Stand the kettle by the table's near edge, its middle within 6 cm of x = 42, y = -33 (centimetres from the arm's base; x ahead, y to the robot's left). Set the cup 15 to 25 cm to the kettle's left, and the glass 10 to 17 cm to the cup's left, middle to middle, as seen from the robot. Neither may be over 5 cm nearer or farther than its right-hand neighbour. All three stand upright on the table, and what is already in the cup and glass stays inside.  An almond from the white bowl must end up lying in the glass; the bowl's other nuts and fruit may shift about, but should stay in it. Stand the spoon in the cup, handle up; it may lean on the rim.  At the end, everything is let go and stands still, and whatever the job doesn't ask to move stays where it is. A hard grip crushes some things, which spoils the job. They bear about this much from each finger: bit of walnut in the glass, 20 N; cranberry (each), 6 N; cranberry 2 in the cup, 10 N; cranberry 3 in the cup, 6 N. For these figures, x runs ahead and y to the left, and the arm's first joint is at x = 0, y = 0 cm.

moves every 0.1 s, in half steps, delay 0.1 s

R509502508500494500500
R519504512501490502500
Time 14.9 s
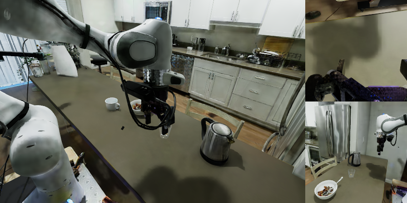C530 R504591353503598482437515576087e397501315

R544508529503476501500
R566510545503466503500
R572508549504464505500
R582510554504462507500
R588510559504460507500
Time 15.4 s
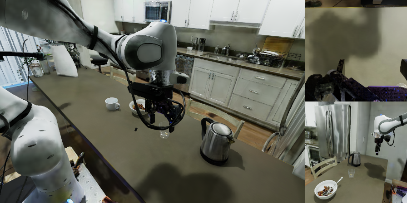C530 R511593358505599484425515565087e403500318

R583510556504462507500
R584510560505462509500
R587512561507460508500
R581510557507462508500
R583510558506462506500
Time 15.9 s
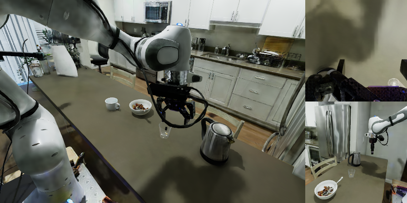C530 R526595368505599487410510543087e418498327

R587510561506460506500
R581508559506462506500
R586510559506460506500
R590512560506458506500
R585510556506462504500
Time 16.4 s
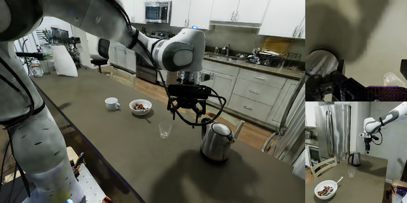C530 R537597376505599491403507522087e429499335

R588512559506462504500
R591512562506460504500
R583510558506462504500
R588510559506460504500
R590512560504458505500
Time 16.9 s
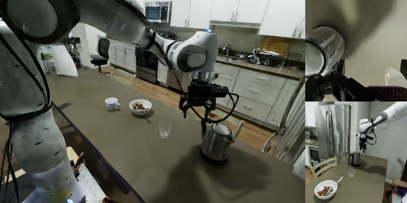C530 R552600387505600495400504496087e441503346

R582510554504462507500
R583514552504462507500
R579516551503462509500
R574514549503464509500
R555510538503474508500
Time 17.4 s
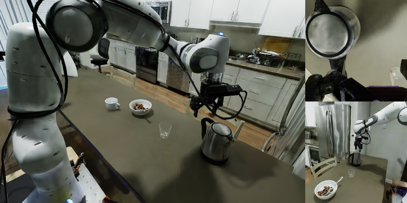C530 R565603395504600497403503474087e452509354

R546514535504476507500
R538514529504478507500
R533514527504480507500
R527512524504482507500
R525510523504486507500
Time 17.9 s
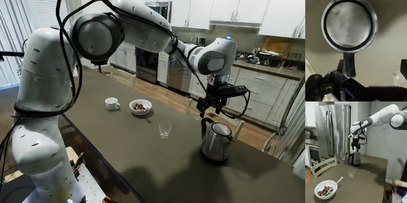C530 R571606399503600497407502463087e459515358

R520508521504488507500
R517508519504488507500
R517506519504488507500
R517508519504488507500
R514504516506490506500
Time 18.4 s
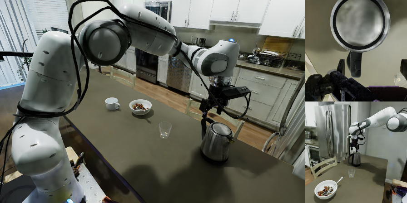C530 R574608401502600498410501457087e462518360

R509502514506494504500
R504500511504496505500
R501498510504496505500
R499496509504496505500
R501498508504498505500
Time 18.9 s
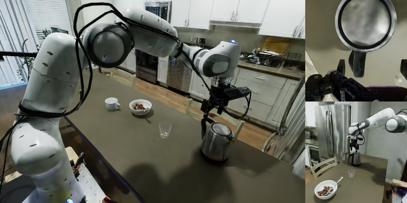C530 R575608401501600498410501456087e464519360

R500498506
R501500504
hold
hold
hold
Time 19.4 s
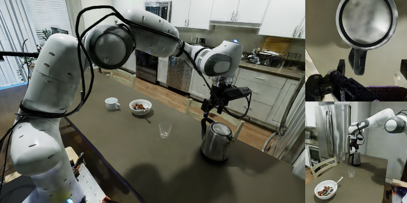C530 R575608402500600500410500455087e465520360

hold
hold
hold
R505498509500508500468
R511498520500516500468
R517510524500522500471
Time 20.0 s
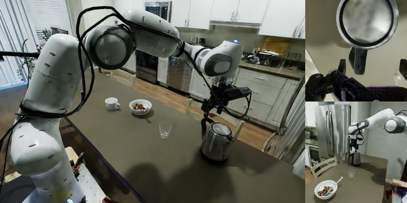C530 R576608403499600500409500458071e466521361

R520522527500526500480
R515538520497520499489
R511548513497514499500
R509552508497508499500
R510550505499506496500
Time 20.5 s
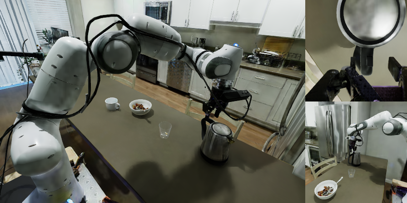C530 R577614405497600500407497464055e468524363

R513550506500506494500
R510550505500506494500
R508550504502506493500
R505550502502506495500
R503542501502506495500
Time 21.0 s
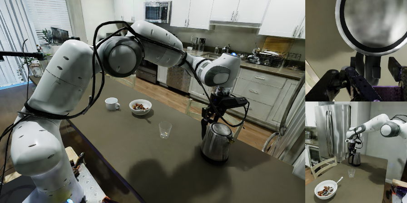C530 R578623406498600499406497465055e470527364

R503532501501506496500
R503520501501504496500
R503512501500504494500
R503506501502504493460
R504504501502504493460
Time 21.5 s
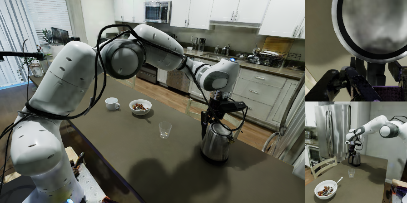C530 R578626406497600499406497465053e471529365

R502504499502504495460
R502504499501504496460
R498504501501504496465
R498500501501504497474
R497500499501502497476
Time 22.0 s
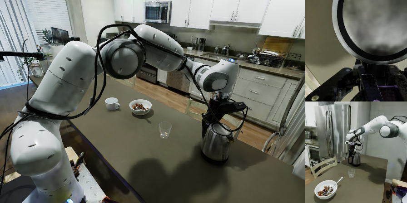C530 R578627406499600500406499466024e471528364

R497500499499502498476
R496500499499502498476
R496500499
R496500499
R496500499
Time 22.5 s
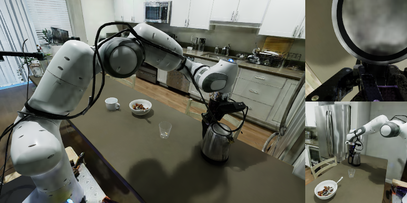C530 R578627406500600501405501467024e470527364

hold
R496486499
R496470499
R497450499
R497430499
R499432496
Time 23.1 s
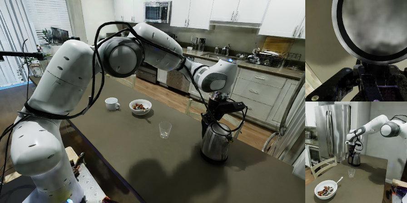C530 R578626407500600501405500468024e470527364

R502436495
R506442492
R508450491
R507452489
R508452491
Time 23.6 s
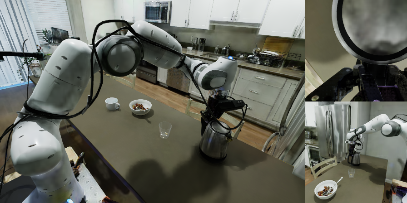C530 R577624407500600501405500468024e469526364

R508454491
R510466492
R508482493
R506500494
R503510497
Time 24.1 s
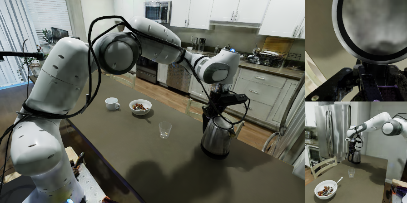C530 R578617406500600500405500467024e468524363

R502512499
R503512501
R503510501
R505508502
R505502502
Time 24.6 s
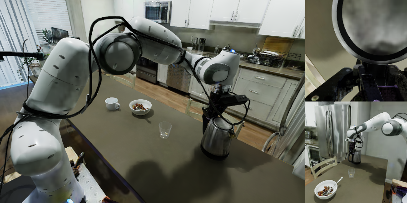C530 R577618406499600500405499467024e468525363

R505500502
R506496504
R506496504
R505498502
R503500503
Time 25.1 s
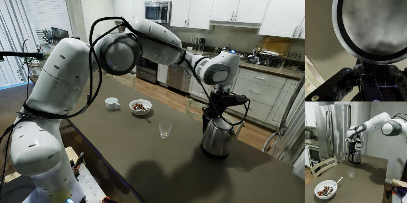C530 R578618406500600500405500467024e468525363

hold
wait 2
R491502486
R482500472
R463500447
R443498427
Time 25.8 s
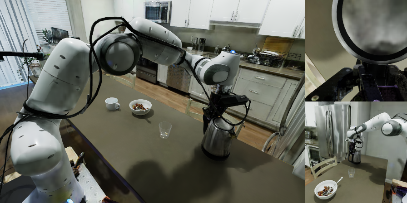C530 R578619404501600500405501468024e467524362

R427492411
R414488405
R408484405
R405486408503494503490
R403488409503494503490
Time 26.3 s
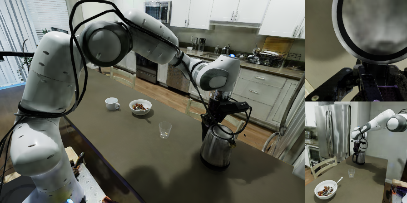C530 R569619388500600499405499469024e460515356

R404488410503494501490
R406490412
R407488414
R407488414
R411488419
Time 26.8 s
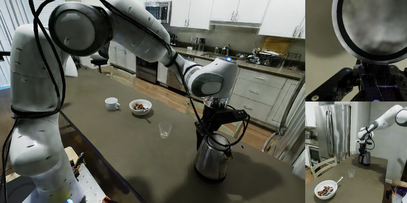C530 R558619372499600498405498468024e452508348

R427488442504496499490
R435498453504496499490
R443506463504496499490
R448512465504496499490
R454510469504496499490
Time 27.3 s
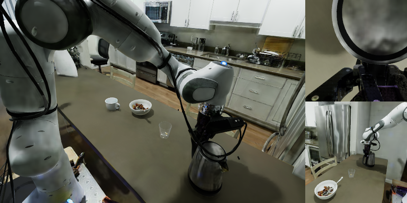C530 R551621363499600498405498469024e446504343

R462510475504494499490
R469510483503494497490
R473508490503496497490
R475508494
R477504495
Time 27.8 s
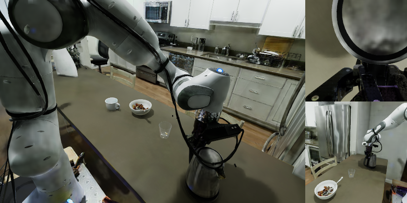C530 R549625361499600499405499469024e445504343

R480506496
R480506496
R482504498
R482502498
R485500499504496499532
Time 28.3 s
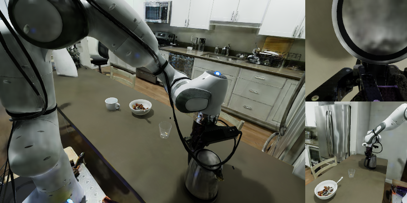C530 R548627361499600499405499469024e445503342

R485498499504496499532
R485498499504496499532
R480502498503496501525
R478510497501498504516
R478516497501498504508
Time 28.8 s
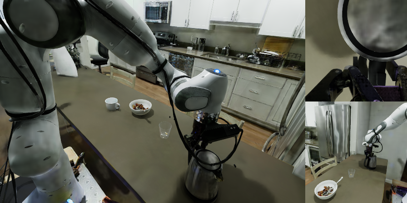C530 R548625361501600500406501467056e444503342

R482514498
R490508501
R497502503
R502498506
R502498506
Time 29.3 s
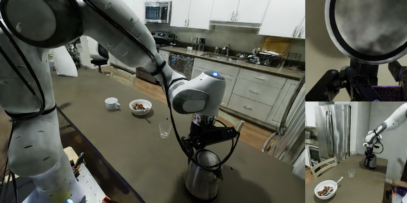C530 R546626360500600500406500466056e444503341

R503500503
hold
hold
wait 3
R499472504
R499442504
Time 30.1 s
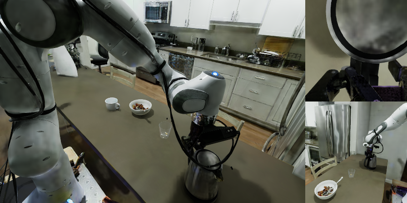C530 R546626360500600500406500467056e442502340

R495400510
R487368513
R465390527497500503480
R443424538494502502480
R430464547492502503482
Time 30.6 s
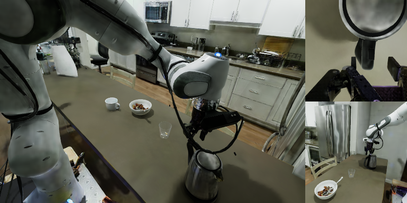C530 R544608367502600504406503466040e435500337

R419492553491502503492
R414506553491504503500
R416508550492504501500
R419508549491504499500
R422508550492504496500
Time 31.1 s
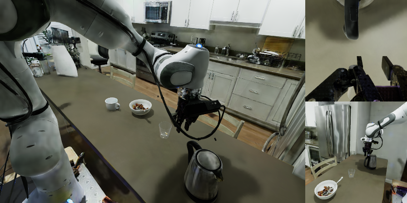C530 R529609380500600503406501465036e427498335

R426508551494504496500
R427510553494502496500
R429510552494502496500
R430510554496504493500
R430510554496504493500
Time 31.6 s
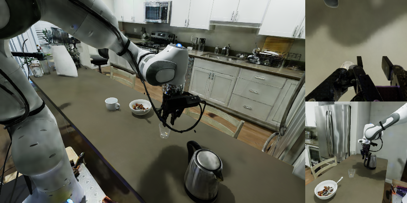C530 R516612392500600503406501465036e422497334

R430510554496504493500
R430510554496502493500
R432510555496502495500
R433510557496504495500
R433510557496504495500
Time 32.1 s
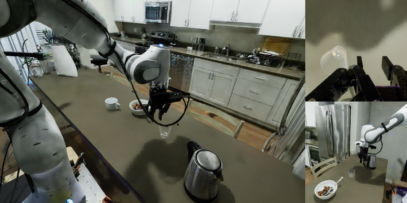C530 R503614403501600503406502465036e418497333

R432510559498504494500
R432512559498504494500
R432510559498504494500
R430510562499504496500
R430510562
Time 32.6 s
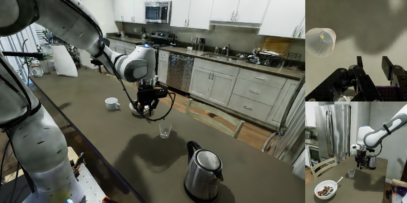C530 R489617416503600502406504465036e416497335

R431512564
R432514566499504496500
R430516568
R431518570
R432520572
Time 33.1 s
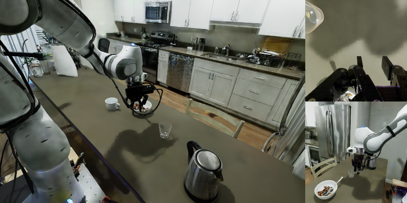C530 R476618426505600502407505465036e415497337

R434520573499504498500
R437518576
R436518579
R437518581
R439518580499504496500
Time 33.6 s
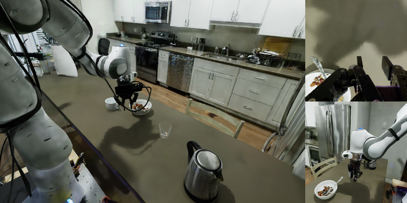C530 R463621438505600503407506465036e416498341

R439518582
R439518582498502494500
R439518582
R439520582
R439520582
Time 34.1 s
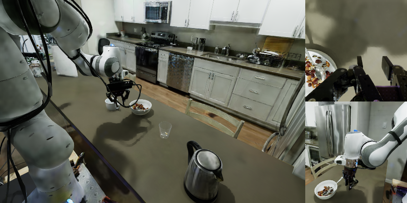C530 R448624451506600504407507465036e419499349

R440522584
R440522584498504494500
R438522585498504494500
R438522585498504494500
R438522585
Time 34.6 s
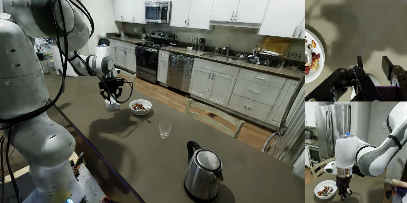C530 R435626464507600505407509465036e421502358

R438524583496502495500
R439524582496502495500
R439526580494504496500
R440526578494504494500
R445526574494504494500
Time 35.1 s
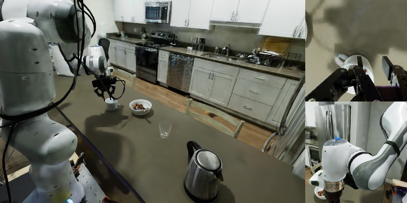C530 R423629476507600507407509465036e423506367

R463522557494504494500
R472526548494504494500
R480526541493504492500
R483528537493504492500
R486526532493504492500
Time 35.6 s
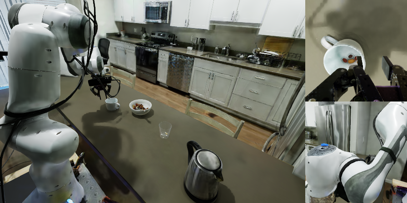C530 R414632484506600507407508465036e424510375

R491524529493504492500
R496522525493504492500
R499520522494504489500
R498518520494504489500
R500518519494504489500
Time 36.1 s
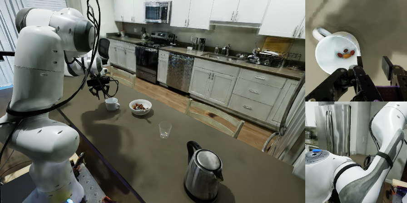C530 R410634488506600506407508464036e424513379

R500518517494504489500
R505516515494504489500
R510514511494504489500
R513512508494504489500
R516510505494504489500
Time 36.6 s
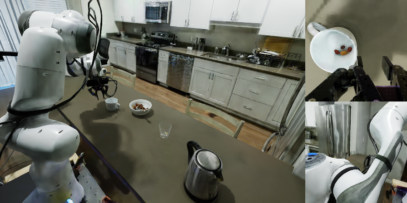C530 R409635489506600506407508464036e424515381

R516510505494504489500
R512510504496504493500
R506508504
R503504503
hold
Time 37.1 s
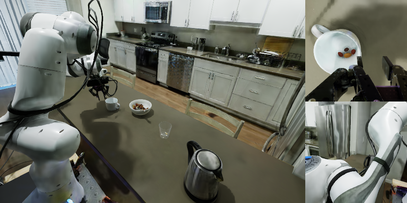C530 R411637490510599503407511466036e423516383

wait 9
R501498497
R506498498
R518504502
R531510504
R532524506
R525538506
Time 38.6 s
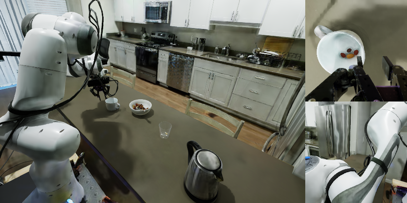C530 R414637490511599503406511467036e424517384

R515550507
R508556510
R503550514503496503500
R503542514505496502500
R501528515505496502500
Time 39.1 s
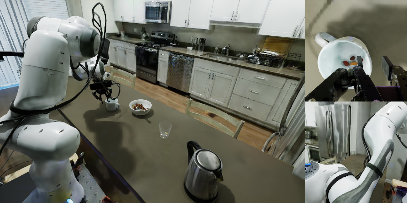C530 R416645489511599501406511467036e425519386

R501518515505498502500
R499512515504498501464
R499510515504498501464
R499510515504498501466
R499510515505498502475
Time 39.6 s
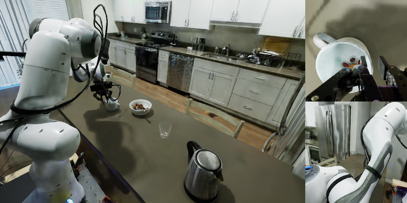C530 R416645490511599502407511466011e425520387

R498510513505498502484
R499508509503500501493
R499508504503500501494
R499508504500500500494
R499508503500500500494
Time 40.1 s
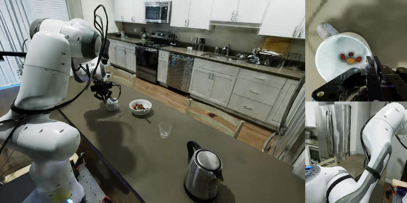C530 R416645491511599504407511466005e425520387

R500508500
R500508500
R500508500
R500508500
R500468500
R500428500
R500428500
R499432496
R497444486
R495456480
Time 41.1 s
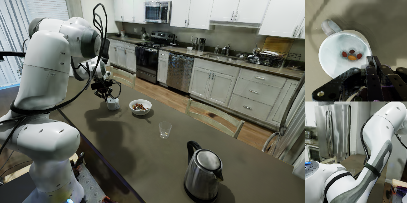C530 R416639494512599506407513467000e425519386

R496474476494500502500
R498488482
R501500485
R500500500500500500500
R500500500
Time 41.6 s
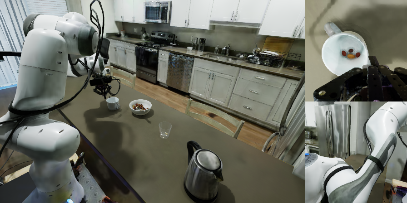C530 R416636492511599504407512466000e425517384

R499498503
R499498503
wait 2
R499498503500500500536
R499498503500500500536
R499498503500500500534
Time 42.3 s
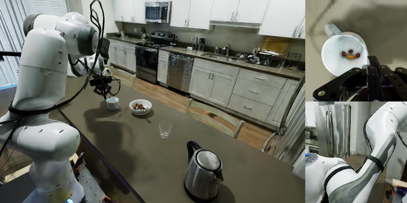C530 R416636492511599504407512466010e425517384

R499498503500500500525
R501500502500500500517
R501500502500500500508
hold
hold
